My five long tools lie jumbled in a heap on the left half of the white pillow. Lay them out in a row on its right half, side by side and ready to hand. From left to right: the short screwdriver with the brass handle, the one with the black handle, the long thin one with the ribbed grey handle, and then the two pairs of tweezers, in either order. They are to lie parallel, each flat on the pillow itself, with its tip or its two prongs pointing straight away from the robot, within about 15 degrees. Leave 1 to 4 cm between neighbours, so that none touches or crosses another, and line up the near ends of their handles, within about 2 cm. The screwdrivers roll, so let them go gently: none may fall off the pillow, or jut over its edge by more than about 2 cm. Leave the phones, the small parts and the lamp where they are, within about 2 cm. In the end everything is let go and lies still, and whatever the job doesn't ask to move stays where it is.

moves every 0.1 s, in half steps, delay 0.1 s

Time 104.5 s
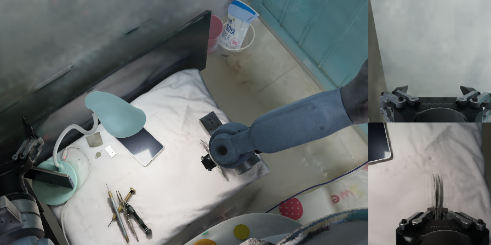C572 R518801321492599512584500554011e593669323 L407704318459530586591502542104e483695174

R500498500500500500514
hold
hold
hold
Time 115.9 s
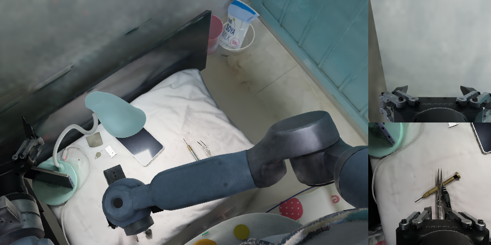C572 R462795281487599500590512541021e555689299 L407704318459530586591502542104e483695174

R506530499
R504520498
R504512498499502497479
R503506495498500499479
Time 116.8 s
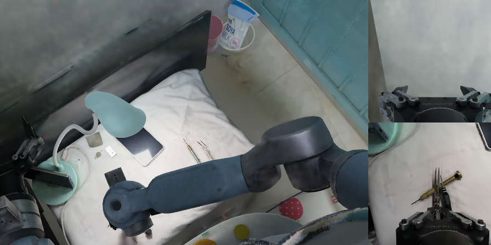C572 R462800281487599500590512541011e553690297 L407704318459530586591502542104e483695174

R503486499
R498470499
R496458500
R492460502
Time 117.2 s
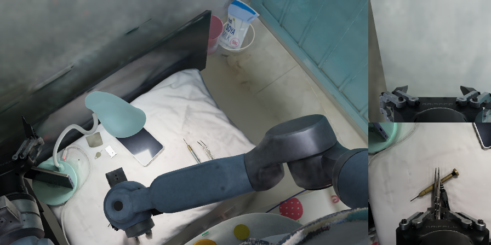C572 R463797280488599500590511541011e554690298 L407704318459530586591502542104e483695174

R492468502
R496482502
R496492502
R498496503
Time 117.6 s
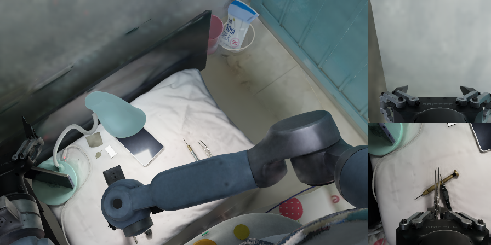C572 R463792280488599500590511541011e556689300 L407704318459530586591502542104e483695174

R498498503
R498498503
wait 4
R511500505
R522500510499500497490
R553500522498498496490
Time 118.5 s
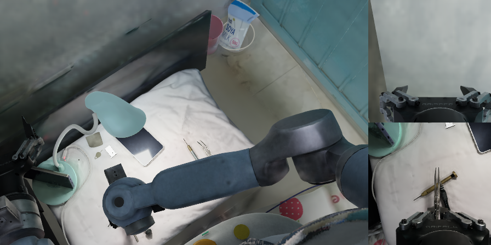C572 R464792281488599500591511541011e558689301 L407704318459530586591502542104e483695174

R572498529498494496490
R595500544499494494490
R602498541499492494490
R604500550499492494490
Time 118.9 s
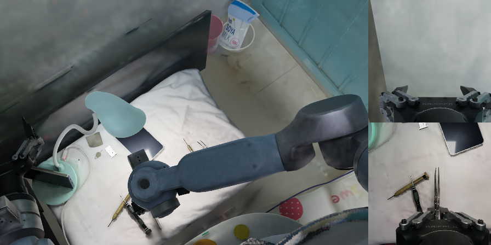C572 R480792290492600499590508544011e570686307 L407704318459530586591502542104e483695174

R601498550497492493490e584480518
R599498561497494493490e577476516
R596500566497494493490
R591500573497494493490
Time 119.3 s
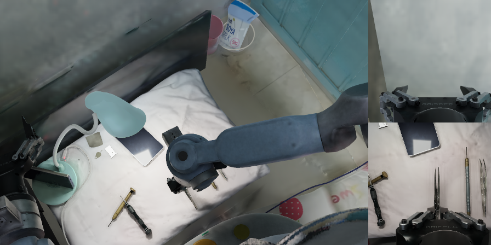C572 R502792302497600497587505548011e586681312 L407704318459530586591502542104e483695174

R585500578499494494490
R578508578499494494490
R573516575500494493490
R556526557500496496490
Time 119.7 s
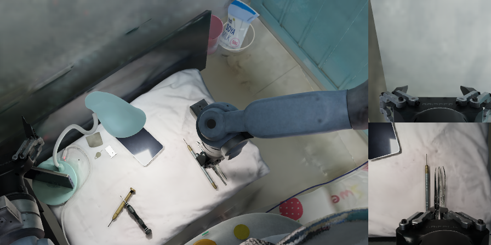C572 R519792317501600495585502552011e596673318 L407704318459530586591502542104e483695174

R542534539e495480523
R525534516e480486523
R514530511
R503522502
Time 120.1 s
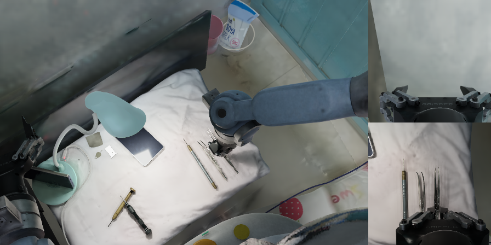C572 R525798325502600495585501553011e596669321 L407704318459530586591502542104e483695174

R501514498
R504506498499500497517e482488517
R503502495499498497517e483482523
R501498503501498498514
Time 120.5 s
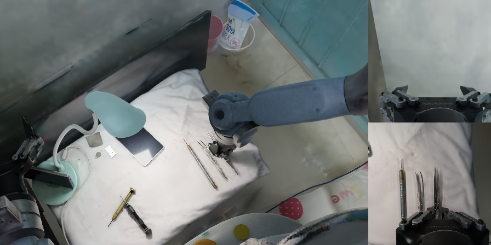C572 R526800324503600495585501553017e594669323 L407704318459530586591502542104e483695174

R500500500500500500505
hold
R500502496
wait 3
R500494500
R500488500
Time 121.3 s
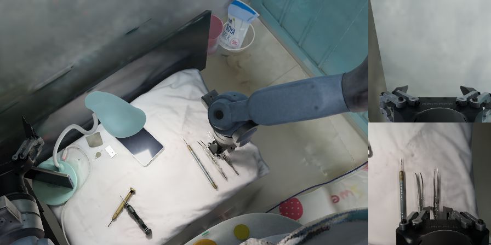C572 R525800324503600495584500554027e593667324 L407704318459530586591502542104e483695174

R499472502
R496458502e507470523
R478456486e498474522
R468462472502496501500
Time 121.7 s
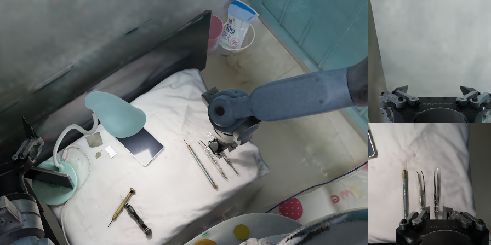C572 R525794324503600495585500553027e594665326 L407704318459530586591502542104e483695174

R445476441501494503500
R430486424500494504500
R418492410500492504495
R418496412501494503495
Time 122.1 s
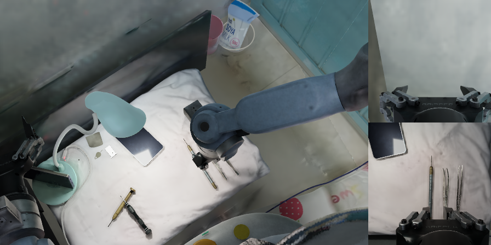C572 R513790313501600497583501556026e588667326 L407704318459530586591502542104e483695174

R410496414500494504494
R409496423501494503500
R407498431501494503500
R402498435501494503500e425542454
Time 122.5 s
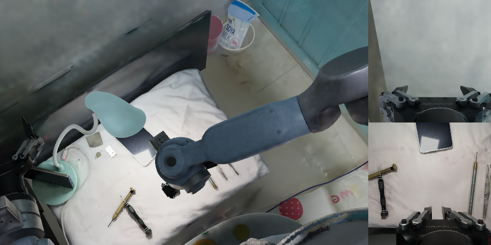C572 R494788296499600497580503560020e573675321 L407704318459530586591502542104e483695174

R406504447502496501500e425540450
R405508449501496503500
R428512468
R449514479502498501500
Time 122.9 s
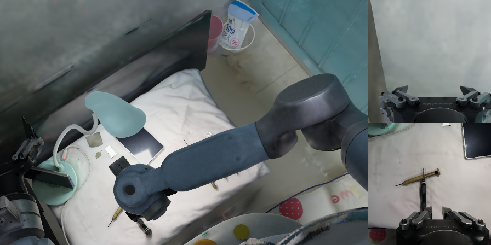C572 R474789284496600498577504563020e557681312 L407704318459530586591502542104e483695174

R477512495
R492508497
R502506501
hold
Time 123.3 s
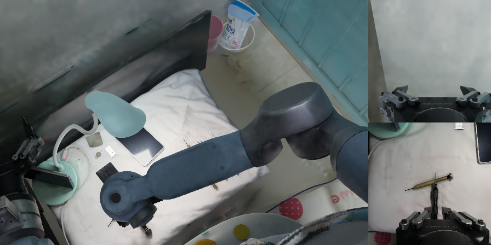C572 R469790283496600499577504564020e551682309 L407704318459530586591502542104e483695174

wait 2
R500524496
R500546496
R507548497
R506538502
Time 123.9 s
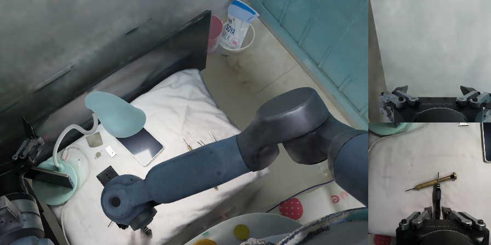C572 R468796282495600499577504564020e550683307 L407704318459530586591502542104e483695174

R502526501
R502518501
R502508501500500500480
R502502501500500500480
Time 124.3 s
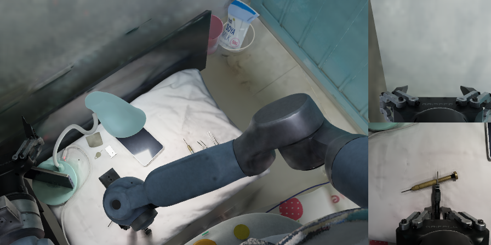C572 R468801282496600499577504564016e549684305 L407704318459530586591502542104e483695174

R503502499500500500489
R503502499500500500490
R501502498498500499490
R503494499
R502486501
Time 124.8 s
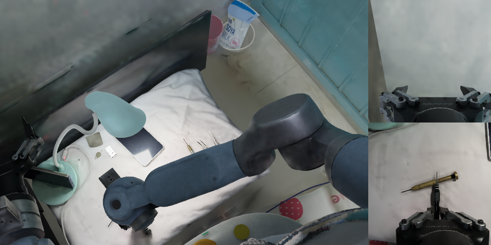C572 R469801282496600498577504564011e549684305 L407704318459530586591502542104e483695174

R499468502
R494456501
R492458502
R492466502
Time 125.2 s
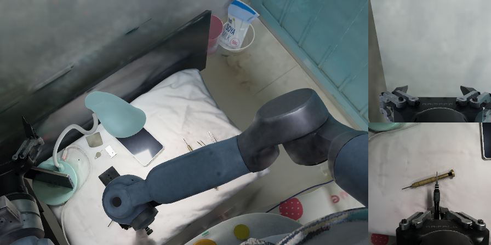C572 R470795281497600498577503564011e550683307 L407704318459530586591502542104e483695174

R493482503
R493492503
R496496502
R496496502
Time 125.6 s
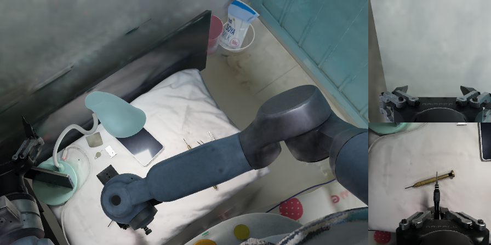C572 R469792281496600498577504564011e551683309 L407704318459530586591502542104e483695174

R496496502
R497498505
R498498503
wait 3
R513500506
R528500508501502498490
R563500521499506497490
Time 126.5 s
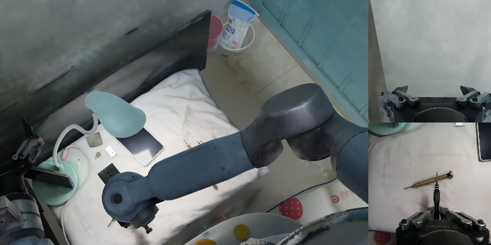C572 R470792283496600499577504563011e554682310 L407704318459530586591502542104e483695174

R589500524498506496490
R611502549499508494490
R612498559498510496490
R596506576498510496490e592482519
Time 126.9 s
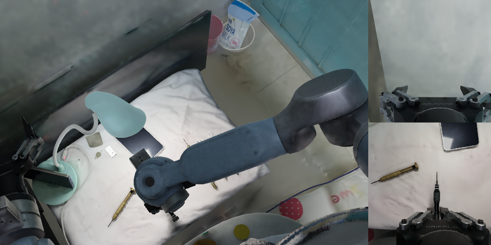C572 R489792292500600498581501559011e568680315 L407704318459530586591502542104e483695174

R581512578498508496490e572484510
R554524561497506498490
R541534547499504497490
R518532524
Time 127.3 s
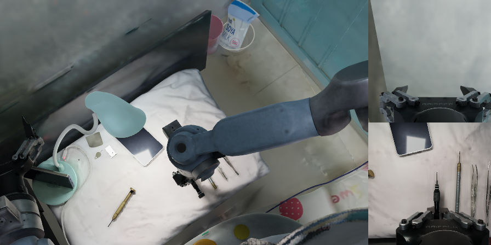C572 R504795306501600496584501554011e581677319 L407704318459530586591502542104e483695174

R510530506
R505524496
R506518494e487496506
R504508498498500499517e491492511
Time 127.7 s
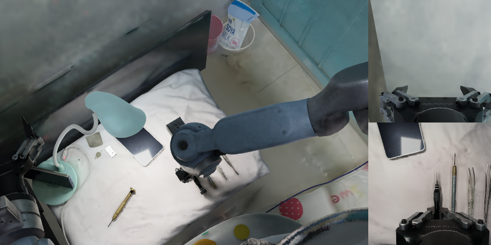C572 R505800308502600497584501553011e580677318 L407704318459530586591502542104e483695174

R502498501500500500517
R500498500500500500513
R502500497
hold
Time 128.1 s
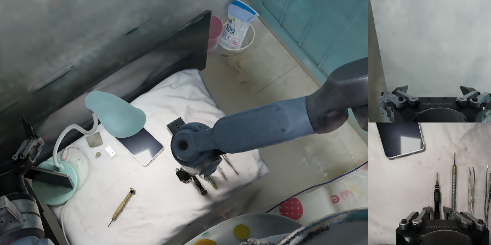C572 R505800308501600496585501553026e580676319 L407704318459530586591502542104e483695174

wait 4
R501494498
R500488500
R497472501500498500500
R496460502
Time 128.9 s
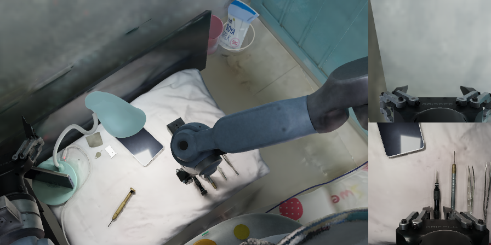C572 R506799308502600496584500554026e580675320 L407704318459530586591502542104e483695174

R478458498502482508500
R467462493505466515500
R451474480508442521500e488470530
R439486473511424524500e470466536
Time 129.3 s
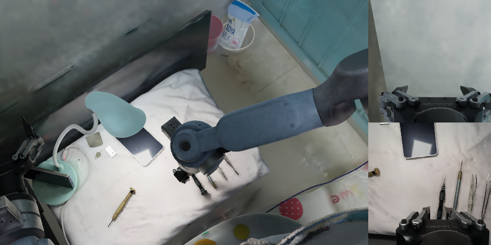C572 R501791307495600499573504569026e581672323 L407704318459530586591502542104e483695174

R434492470515416521496
R428494468518410521495
R428494468519408512494
R429496469520410506500e385452528
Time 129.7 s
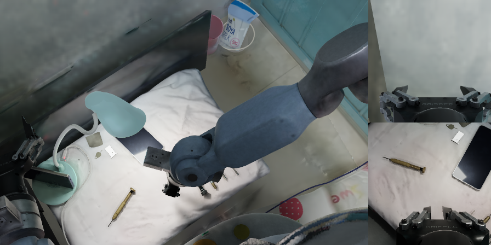C572 R487790301479598502516502599023e570665329 L407704318459530586591502542104e483695174

R424496475519408503500e358440521
R428498483521406497500
R429502488519412493500
R430504486514416490500
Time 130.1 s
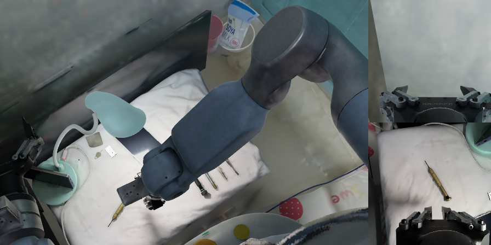C572 R472789293478597498449490585020e544655331 L407704318459530586591502542104e483695174

R446508496511434490500
R456510505509452494500
R479512508505476496500e501528487
R489508498
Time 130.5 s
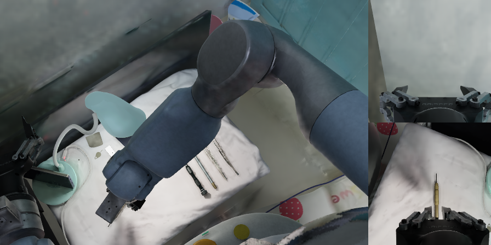C572 R461790292485599496416489554020e525649325 L407704318459530586591502542104e483695174

R499504497
hold
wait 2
R497522498
R495542497
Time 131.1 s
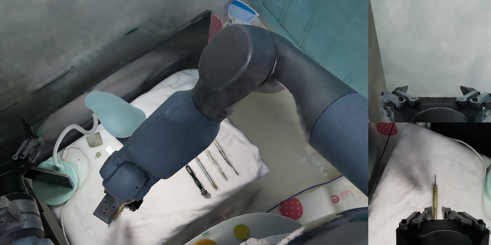C572 R460792291485599496416489553020e526652324 L407704318459530586591502542104e483695174

R497546493
R494536494
R495524497
R495516497
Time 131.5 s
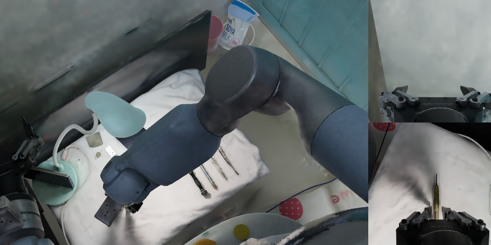C572 R460800291485599496416489553020e529661320 L407704318459530586591502542104e483695174

R497508498500498500480
R498502496499498502480
R499502497500500500490
R499502497500500500491
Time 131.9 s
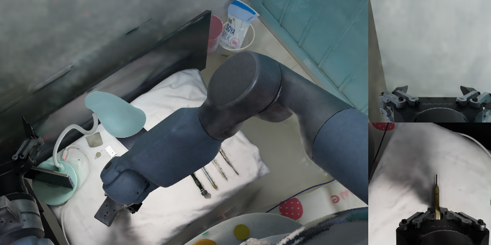C572 R459801291485599496416489553010e530664318 L407704318459530586591502542104e483695174

R499500497500500500491
R499500497500500500491
R499492497
R501486498
R498470499
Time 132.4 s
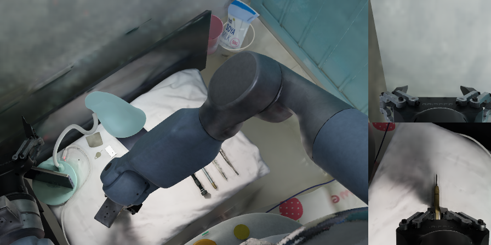C572 R460800290485599496416490553010e530663319 L407704318459530586591502542104e483695174

R495456504
R493458500e520490520
R496466500e521498516
R499484494
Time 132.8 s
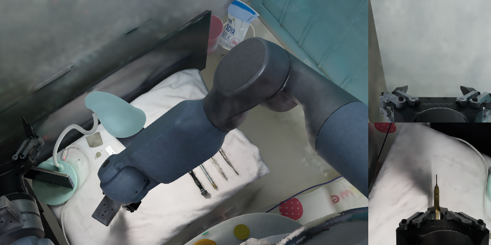C572 R459794291485599497416489553010e532661322 L407704318459530586591502542104e483695174

R498494496
R496496502
R496496502
R498496503
R498498503
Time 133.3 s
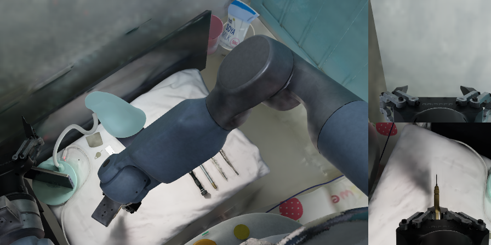C572 R459792290485599496416489553010e533661323 L407704318459530586591502542104e483695174

hold
hold
R505498503498508499491
R513498506498518499491
R529502507495540497491
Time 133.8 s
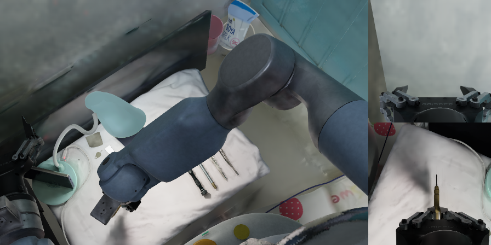C572 R460792292485599497418490557010e534661323 L407704318459530586591502542104e483695174

R546502503493558496491
R554502508493572496491
R565498525497586493491e499456531
R580500530495596492491e550496525
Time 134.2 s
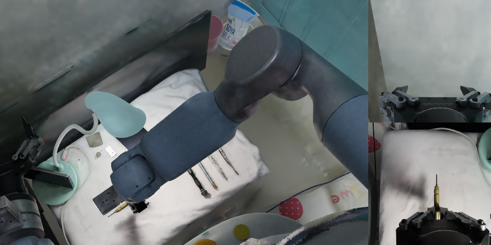C572 R466792292486599497448495585010e538659326 L407704318459530586591502542104e483695174

R588502530495602492491e592530516
R582502517494598494491
R565500501494586498491
R558500502493584500491
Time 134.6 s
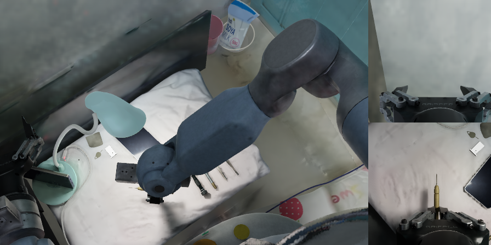C572 R482792299491599504516498599010e553663329 L407704318459530586591502542104e483695174

R562502507496586500491e578530486
R558508506497580501491e568530479
R554516504497572501491
R544526502498554499491
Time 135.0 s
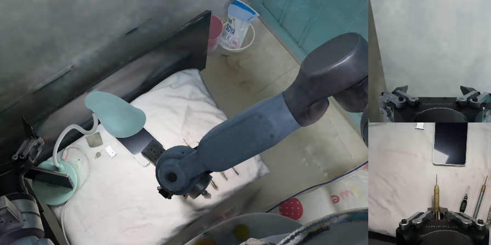C572 R493792302493600507570500571010e569670326 L407704318459530586591502542104e483695174

R531532501498536499491
R515534498498518499491
R508532498e504520479
R502522497e504516483
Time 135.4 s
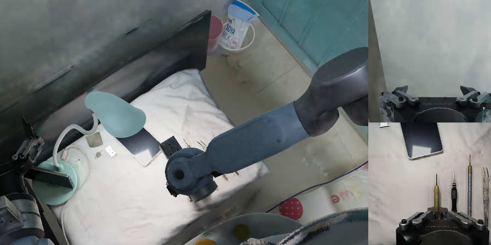C572 R498798303495600508584500554010e574674322 L407704318459530586591502542104e483695174

R503516495
R502506497500500500518
R502500497500500500518
R502500497500500500515
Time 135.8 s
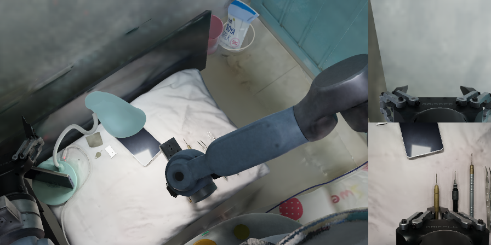C572 R498800303495600508584500554017e574676320 L407704318459530586591502542104e483695174

R504500498500500500505
R504500498
R502502497
hold
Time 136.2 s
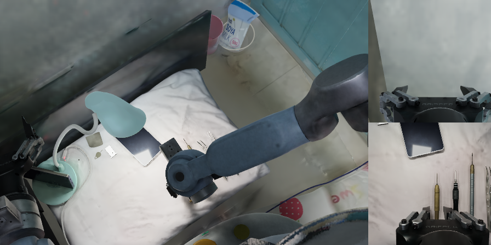C572 R498800303495600508584500554026e574676320 L407704318459530586591502542104e483695174

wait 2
R501494498
R501486498
R502470497
R501456498
R508434491502500504540
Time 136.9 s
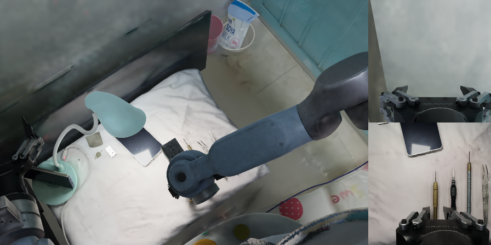C572 R499797302496600508584499554027e576675321 L407704318459530586591502542104e483695174

R520418484506500506540
R530412472507500507540e567484503
R535410463509498508540e570486498
R528434463505498508535
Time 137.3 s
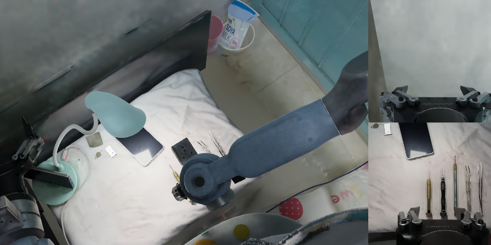C572 R505781300493599514585499553075e586671323 L407704318459530586591502542104e483695174

R517458473501498506522
R509480489501500503508
R504494493
hold
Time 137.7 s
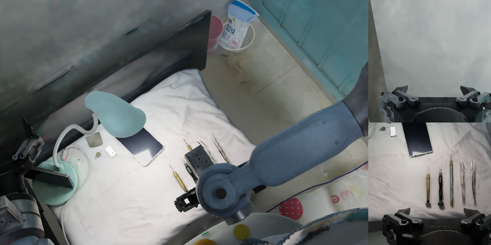C572 R508773296489598516584501554103e592669323 L407704318459530586591502542104e483695174

hold
hold
hold
hold
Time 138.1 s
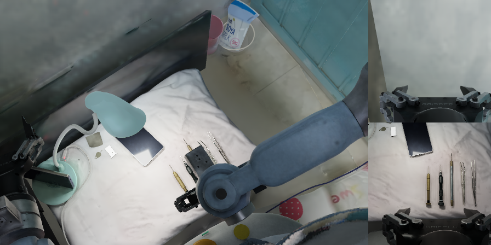C572 R508773296489598516584501554103e592669323 L407704318459530586591502542104e483695174

hold
hold
hold
hold
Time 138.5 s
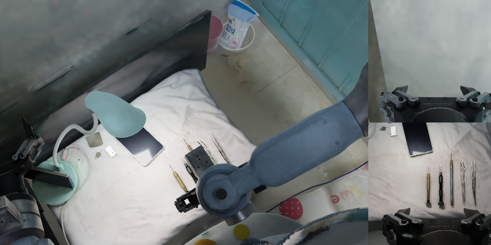C572 R508773296489598516584501554103e592669323 L407704318459530586591502542104e483695174

hold
hold
hold
hold
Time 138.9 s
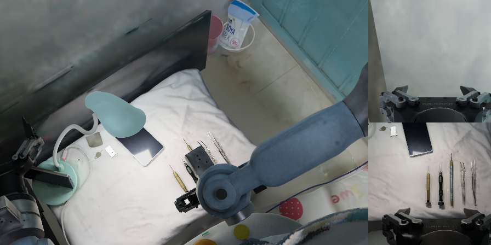C572 R508773296489598516584501554103e592669323 L407704318459530586591502542104e483695174

done
